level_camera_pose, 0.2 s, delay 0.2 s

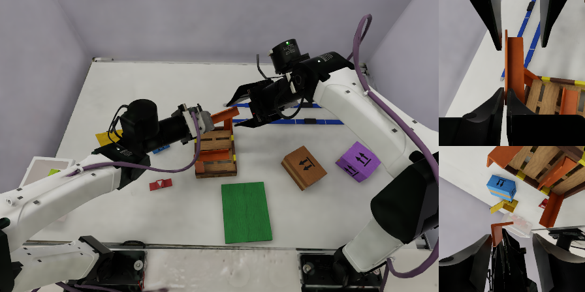R 43 502 352, -52 82 22, 35 44 -83, 51. L -35 508 343, 83 22 52, 35 52 -78, 3. Camera 706, -1 89 45, 100 1 0
R511625338448582522535544417051 L491627336583522552535552422003

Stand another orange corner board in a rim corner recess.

R509619338440576524534552421052 L491627336583523552535551422000
